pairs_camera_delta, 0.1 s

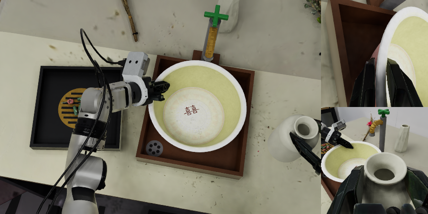R 271 42 733, -56 -65 52, 82 -53 21, 45. L 9 -53 936, 66 -21 72, 75 10 -65, 11. Camera 941, 0 -34 -94

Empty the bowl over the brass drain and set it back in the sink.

R: position x=+0 y=+0 z=+0 grip=-28 | L: position x=+5 y=+4 z=-1 rotation rx=-0.6 ry=+0.5 rz=+1.2 grip=-11
